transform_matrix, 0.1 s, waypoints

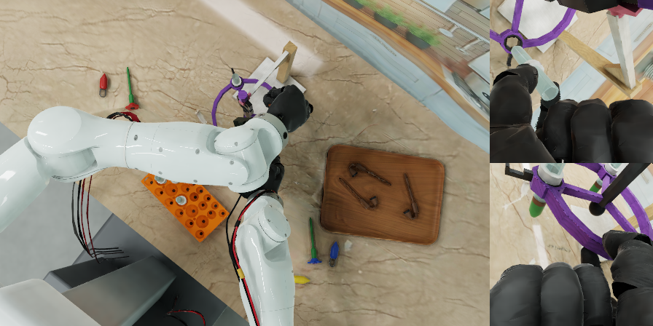R 509 -57 106, 71 71 -2, -3 6 100, 12, tips -22 -121 185, -6 -145 193, -24 -119 109, -11 -114 98, 0 -120 88. L 586 -61 214, 3 20 -98, 100 0 3, 13, tips -34 141 198, -28 154 190, -32 128 106, -16 126 95, -5 130 83. Camera 352 -123 1292, 9 6 -99, 61 -79 0
right matrix: -0.708 -0.035 0.705 0.509 0.703 0.056 0.709 -0.057 -0.064 0.998 -0.016 0.106; gripper: 0.012; thumb: -0.022 -0.121 0.185; index: -0.006 -0.145 0.193; middle: -0.024 -0.119 0.109; ring: -0.011 -0.114 0.098; little: 0.000 -0.120 0.088
left matrix: -0.004 0.999 0.032 0.586 0.980 -0.003 0.200 -0.061 0.200 0.032 -0.979 0.214; gripper: 0.013; thumb: -0.034 0.141 0.198; index: -0.028 0.154 0.190; middle: -0.032 0.128 0.106; ring: -0.016 0.126 0.095; little: -0.005 0.130 0.083

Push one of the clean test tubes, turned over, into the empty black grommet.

right matrix: -0.709 -0.038 0.704 0.509 0.702 0.056 0.710 -0.056 -0.066 0.998 -0.013 0.106; gripper: 0.000
left matrix: -0.004 0.999 0.033 0.586 0.980 -0.002 0.200 -0.061 0.200 0.033 -0.979 0.214; gripper: 0.000; index: -0.028 0.155 0.190
